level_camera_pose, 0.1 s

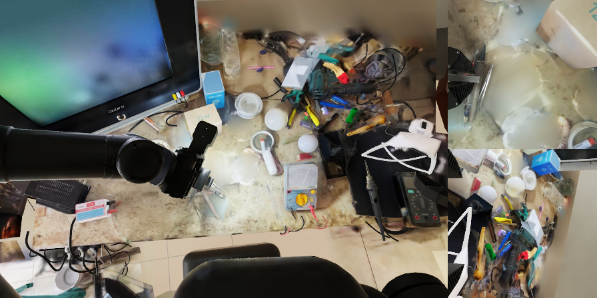R 453 512 152, -38 59 72, 88 -1 48, 94. L -68 690 157, 8 98 17, 91 0 -42, 8. Camera 777, 0 94 33, 100 0 0
R613628288462559572588499548094 L483672289508598517591500458008

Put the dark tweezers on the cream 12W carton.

L483669291507598517589501454000
